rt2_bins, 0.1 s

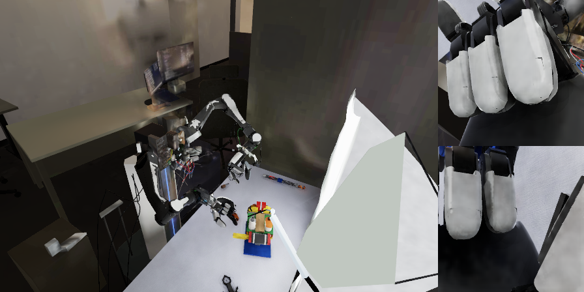R 364 -29 85, 64 -53 -55, -42 -85 32, 54, tips 31 113 77, 35 34 82, 22 77 10, 38 76 -3, 52 74 -17. L 315 194 191, 17 -7 -98, -48 -87 -2, 46, tips 31 -105 76, 33 -32 78, 21 -71 12, 35 -70 -1, 51 -70 -13. Camera 782 -809 1092, -45 72 -53, 85 53 0

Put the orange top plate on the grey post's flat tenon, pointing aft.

0 124 139 126 134 128 125 120 128 128 128 128 128 128 128 128 128 128 128 128 128 128 128 128 128 128 128 128 128 116 128 128 128 128 128 128 128 128 128 128 128 128 128 128 128
